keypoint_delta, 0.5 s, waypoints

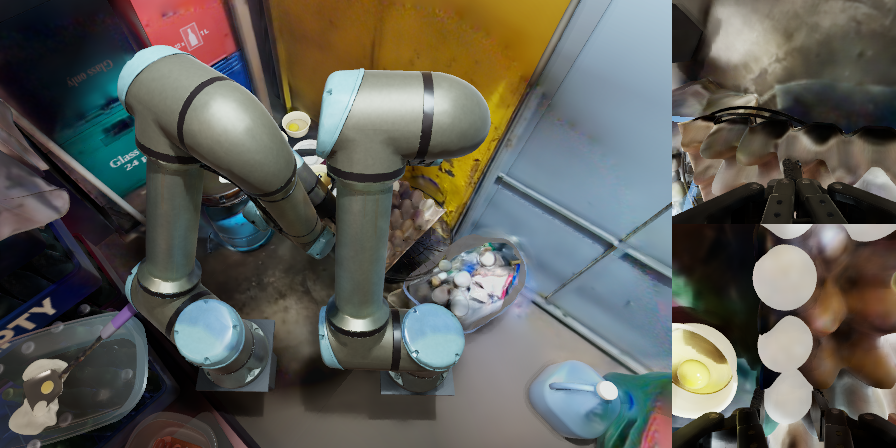R -10 993 658, -25 96 -15, 69 6 -72, 41. L 14 982 524, 49 87 -12, -56 41 72, 0. Camera 1232, -2 88 48, 100 2 0

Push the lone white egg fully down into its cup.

R489504512517509480525491472 L500500500500501500500501500
